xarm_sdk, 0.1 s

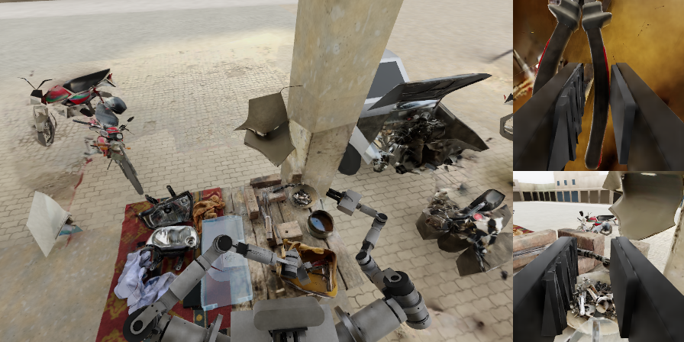R 645 -408 195, 67 74 -5, 75 -67 0, 22. L 248 -178 65, 7 -31 -95, -97 -22 0, 17. Camera -122 73 1206, 70 -4 -72, -7 -100 -1
right.set_servo_cartesian([645.3, -407.8, 194.9, -178.7, -87.3, 46.9])
right.set_gripper_position(261)
left.set_servo_cartesian([248.5, -177.6, 64.9, 179.8, -18.3, -76.9])
left.set_gripper_position(204)

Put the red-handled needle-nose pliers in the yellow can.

right.set_servo_cartesian([645.7, -409.1, 192.2, -177.9, -87.2, 46.2])
right.set_gripper_position(268)
left.set_servo_cartesian([249.2, -177.3, 56.0, 179.9, -18.0, -77.1])
left.set_gripper_position(39)
